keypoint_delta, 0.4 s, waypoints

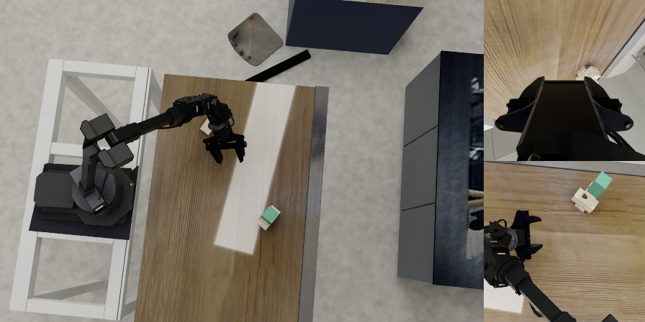R -26 1255 218, 28 72 -64, 94 -35 3, 49. Camera 1347, 0 99 16, 100 0 0

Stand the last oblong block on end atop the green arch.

R494492517451546617453566555
